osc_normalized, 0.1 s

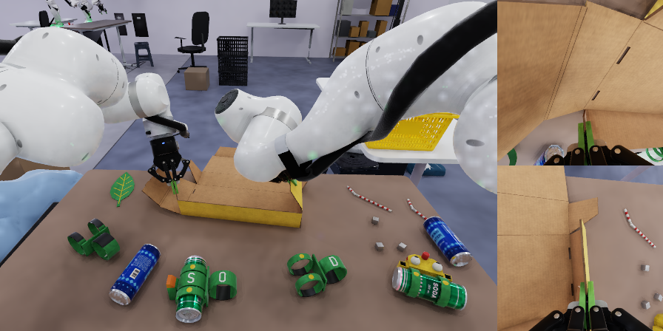R 551 -118 119, 31 -52 -79, -12 -85 51, 4. L 565 237 67, -43 -24 -87, 37 -93 7, 4. Camera -113 2 595, 84 1 -54, 2 -100 1

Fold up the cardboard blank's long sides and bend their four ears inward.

[0.000, 0.003, 0.000, 0.000, 0.000, 0.000, 1.00, 0.018, -0.009, -0.013, 0.007, 0.068, -0.048, 1.00]
